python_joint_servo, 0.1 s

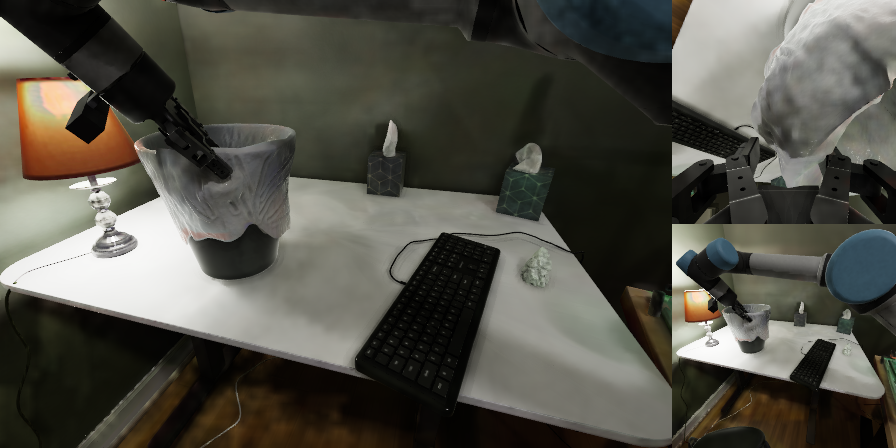R joints -173 -35 30 -65 -124 -37, 756 95 265, -20 -59 -78, 79 -57 22, 50. Camera 367 424 389, 44 -78 -44, -88 -48 0
arm.servo_j([-3.013, -0.619, 0.516, -1.128, -2.159, -0.646])
arm.gripper.move(0.050)

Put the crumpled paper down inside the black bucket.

arm.servo_j([-2.999, -0.569, 0.372, -1.032, -2.152, -0.634])
